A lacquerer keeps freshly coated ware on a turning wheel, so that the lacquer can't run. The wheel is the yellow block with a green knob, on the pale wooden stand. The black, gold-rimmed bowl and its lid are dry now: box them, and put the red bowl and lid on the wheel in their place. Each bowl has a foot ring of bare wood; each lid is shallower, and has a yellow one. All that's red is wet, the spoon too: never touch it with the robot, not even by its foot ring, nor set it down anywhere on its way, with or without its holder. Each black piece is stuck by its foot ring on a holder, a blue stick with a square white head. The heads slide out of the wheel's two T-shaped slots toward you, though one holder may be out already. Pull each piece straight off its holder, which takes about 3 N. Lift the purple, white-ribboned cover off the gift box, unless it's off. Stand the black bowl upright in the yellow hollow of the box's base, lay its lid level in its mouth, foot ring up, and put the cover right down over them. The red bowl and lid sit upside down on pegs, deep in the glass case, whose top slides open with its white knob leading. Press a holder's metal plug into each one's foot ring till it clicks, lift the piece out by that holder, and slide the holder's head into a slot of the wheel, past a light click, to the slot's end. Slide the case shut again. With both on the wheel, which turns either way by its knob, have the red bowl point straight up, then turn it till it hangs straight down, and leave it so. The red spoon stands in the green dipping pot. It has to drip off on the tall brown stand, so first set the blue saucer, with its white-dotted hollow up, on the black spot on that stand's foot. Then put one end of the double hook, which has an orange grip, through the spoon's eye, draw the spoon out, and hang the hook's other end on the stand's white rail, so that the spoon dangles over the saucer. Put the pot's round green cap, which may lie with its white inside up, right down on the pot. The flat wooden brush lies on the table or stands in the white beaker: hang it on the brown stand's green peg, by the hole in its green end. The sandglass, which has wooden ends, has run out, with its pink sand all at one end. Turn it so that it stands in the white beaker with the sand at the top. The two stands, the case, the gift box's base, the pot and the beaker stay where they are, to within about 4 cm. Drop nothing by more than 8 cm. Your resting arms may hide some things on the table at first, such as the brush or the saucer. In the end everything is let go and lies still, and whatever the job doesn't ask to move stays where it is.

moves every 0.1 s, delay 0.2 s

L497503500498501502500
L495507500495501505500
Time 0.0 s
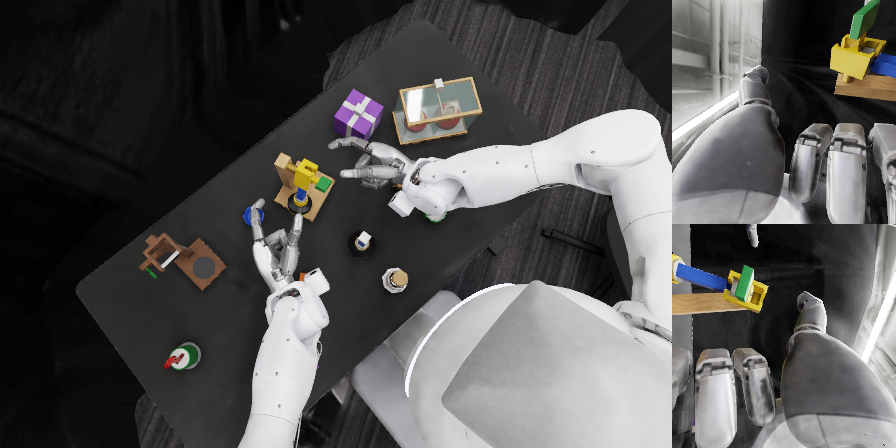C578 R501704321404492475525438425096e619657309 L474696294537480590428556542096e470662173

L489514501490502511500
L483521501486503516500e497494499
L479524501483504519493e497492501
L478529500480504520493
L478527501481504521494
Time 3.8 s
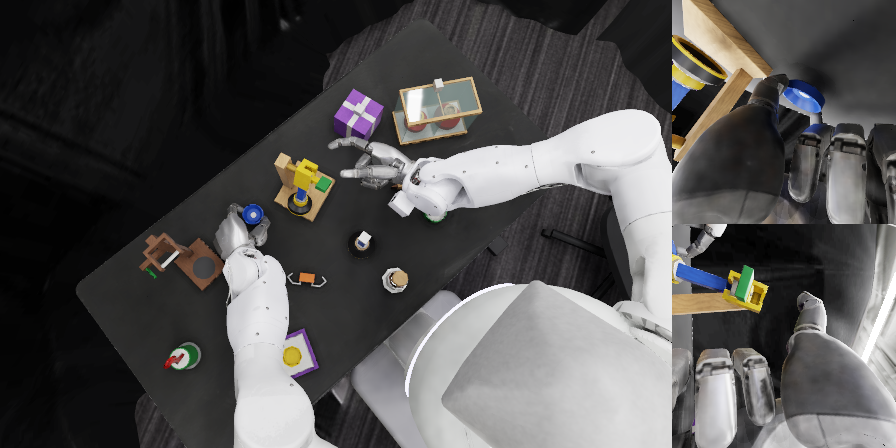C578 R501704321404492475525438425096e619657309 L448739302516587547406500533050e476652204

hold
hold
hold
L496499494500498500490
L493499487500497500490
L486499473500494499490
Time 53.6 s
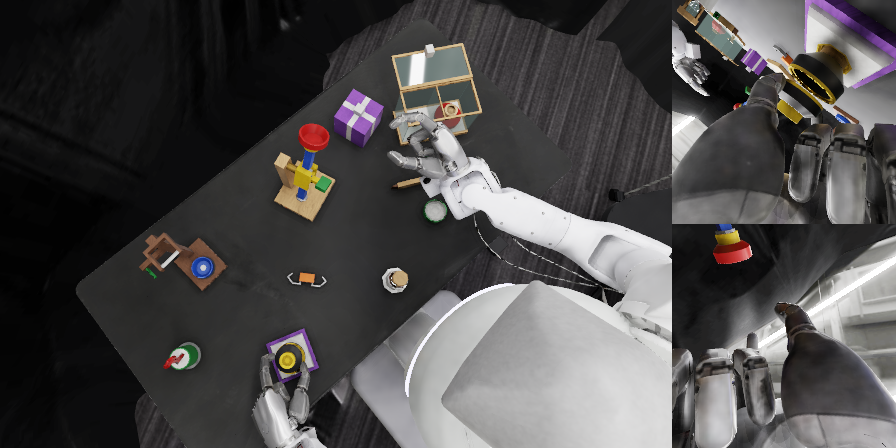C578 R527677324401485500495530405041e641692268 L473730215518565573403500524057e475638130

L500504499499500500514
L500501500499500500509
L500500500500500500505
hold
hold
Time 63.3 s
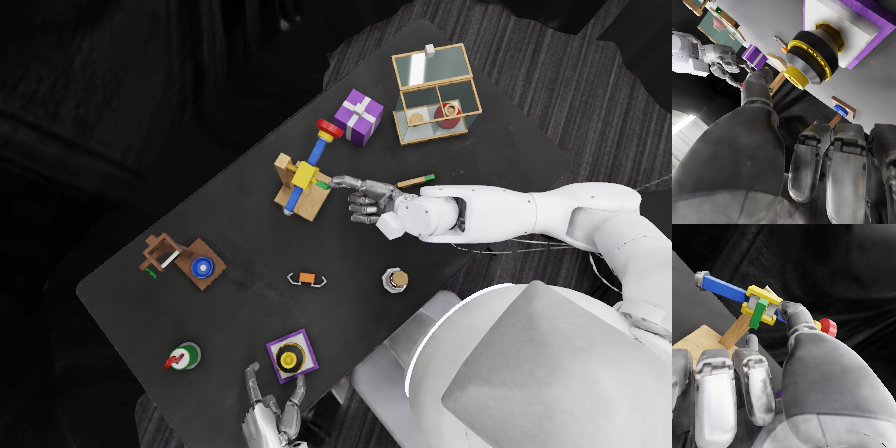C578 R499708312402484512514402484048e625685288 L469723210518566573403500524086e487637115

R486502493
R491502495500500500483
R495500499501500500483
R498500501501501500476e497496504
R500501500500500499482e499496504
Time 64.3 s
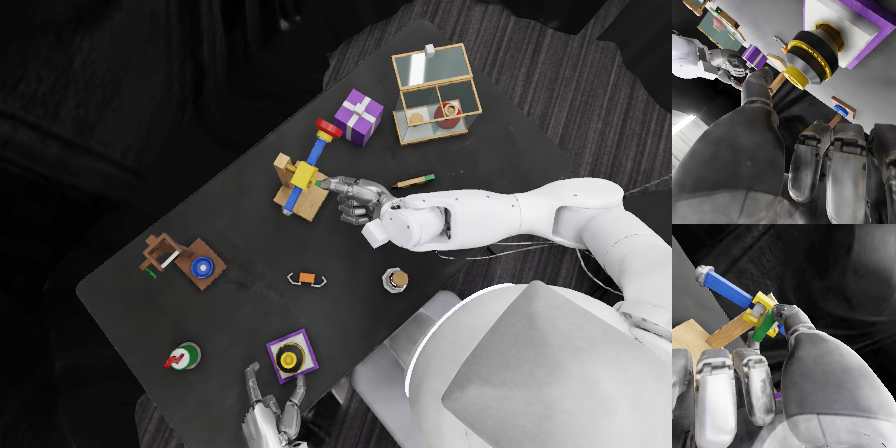C578 R493708311401488511508405469034e618685290 L469723210518566573403500524086e487637115

R501500500487500507490
R500500500480500511490
R500500500476500514490
R500500500475500515490
R500500500474500515490
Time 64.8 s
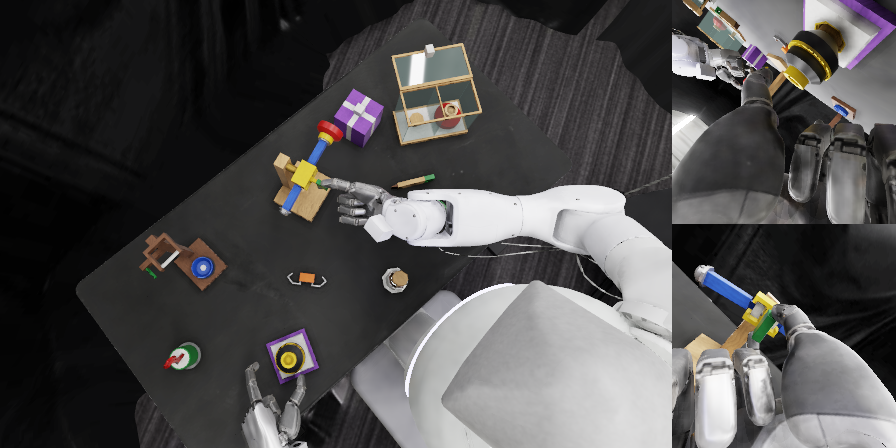C578 R493708311404478515522403493034e620687287 L469723210518566573403500524086e487637115

R500500500474500515490
R500500500474500514490e501505492
R500500500474500514490e500505492
R500500500474500515490
R500500499474500515490
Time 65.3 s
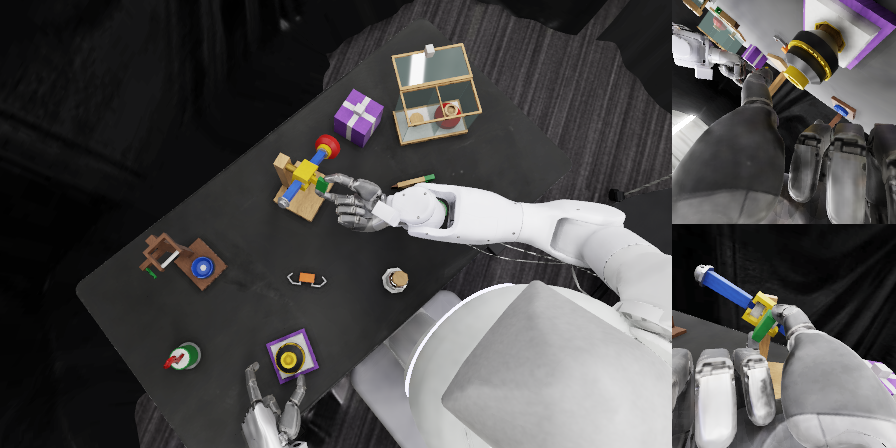C578 R493707311412463531547421538034e621691280 L469723210518566573403500524086e487637115

R500499500474500515490
R500499500474500515490
R500500499474500515490
R500500500474500515490
R500499500477500514490
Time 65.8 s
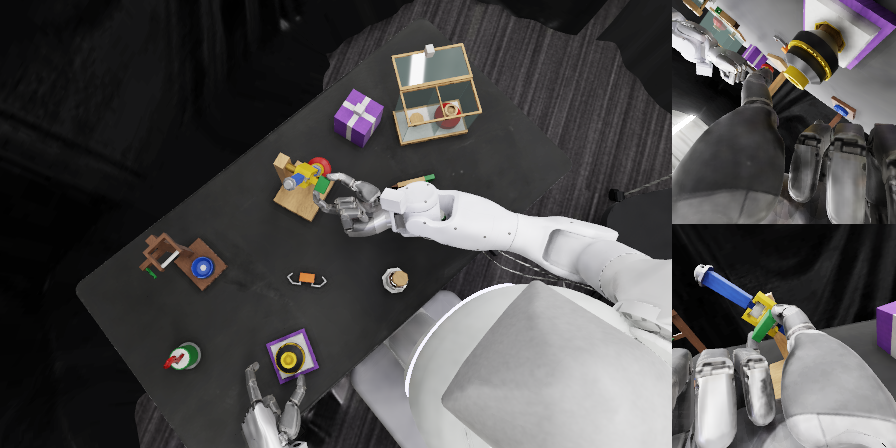C578 R493707311424460551564464568034e619695273 L469723210518566573403500524086e487637115

R500499499479500513490
R500499499485500509490e497501497
R500499500491500506490e499499502
R500500500496499503514
R500500500499499501508
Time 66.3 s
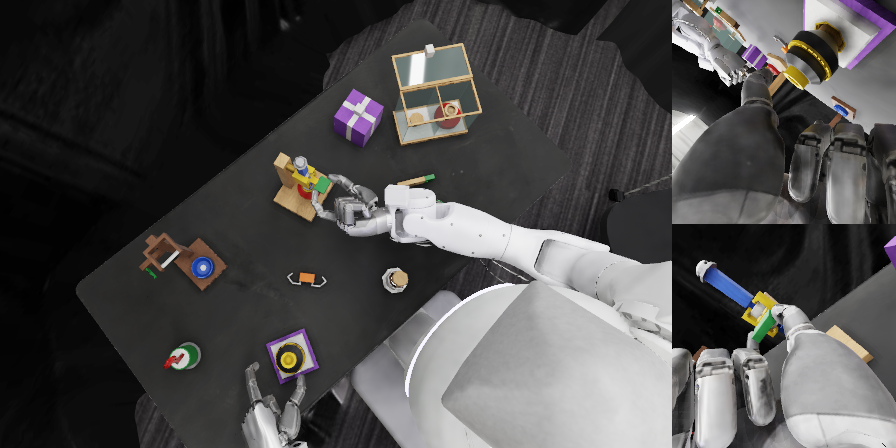C578 R493707311432466565568505573034e617698267 L469723210518566573403500524086e487637115

hold
hold
hold
hold
hold
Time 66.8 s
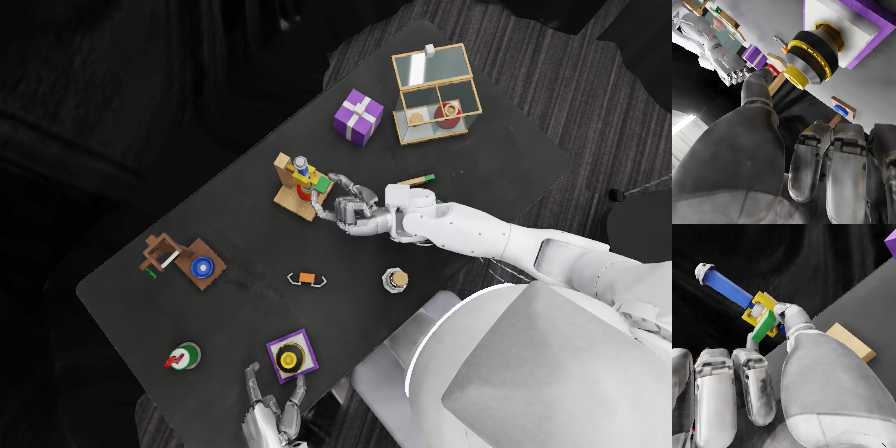C578 R493707311432466565567508574039e616698268 L469723210518566573403500524086e487637115

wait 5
R501500498500500500513 L501497506
R502501498500500500513 L501494513500501500500
R506505496500501500507 L501488529501502500500
R509508495 L502484541502503499500
R516511492501500500500 L503480550503503499492
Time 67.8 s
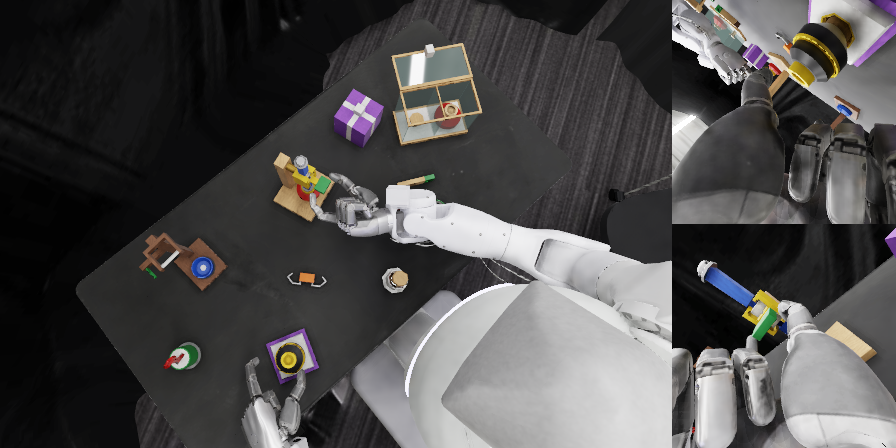C578 R494708311432466565567508574050e618698268 L469721214519566573403500525086e485637117

R522513490502500500500e521497501 L503478554502503499492
R532495489513498501500e534491510 L503477556502503499493
R540474489523496503500 L504477556502503500500
R533477492526496503496 L504479556503504500495
R523485493528496503500 L504479557503504499500
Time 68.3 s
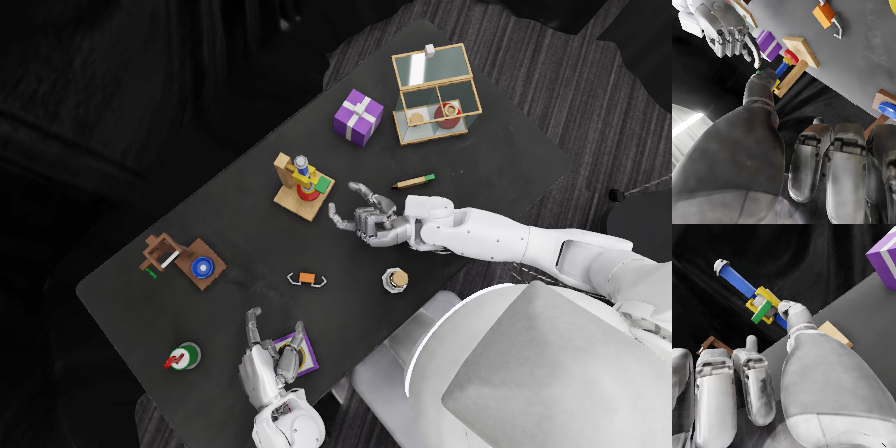C578 R506708305432457559566499576050e628696269 L470710241524563574404501529077e473637133

R513491496528496504500e506485524 L507481557503505499491
R507496498528496504500e498486528 L508483557504505499493e489507542
R504497500525496503500 L510486557504506498490e493511541
R504498500522496503500 L510488557504506498492
R502499500515497503495 L511486558505507498488
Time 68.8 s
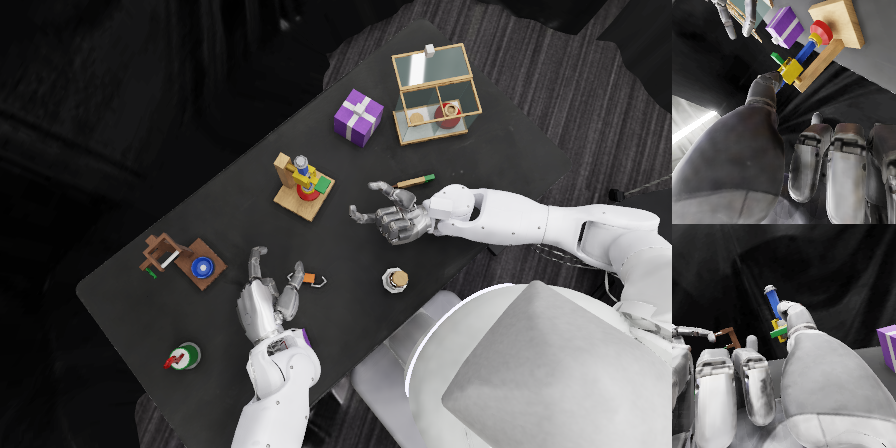C578 R515702303432430523561464571048e636689279 L472699272530557576407500537062e465637156

R501499500509499502495e496489517 L511486557504507498492
R501499499505500501500e499487518 L510487553504506498490
L509488549504506498494
L507493533503504499500
L506495520502502500500
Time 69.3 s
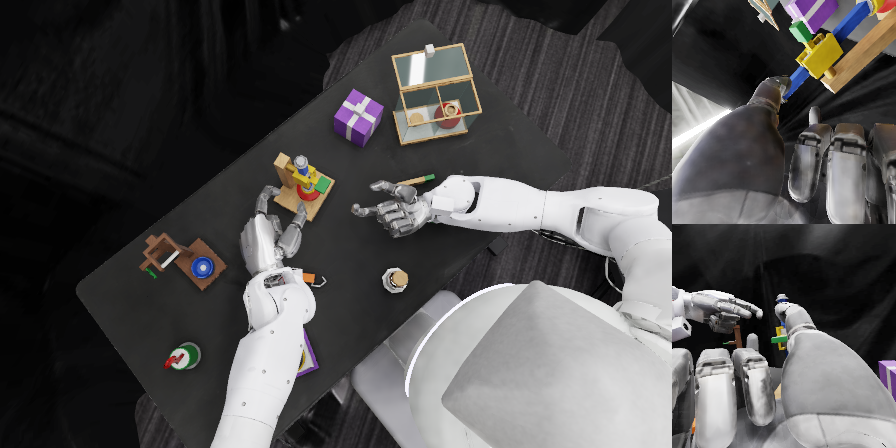C578 R516702302434425506560452564043e634685286 L476692302541550577412500547041e465641178

Re499494508 L502499509
Re499493508 L501500502
hold
hold
hold
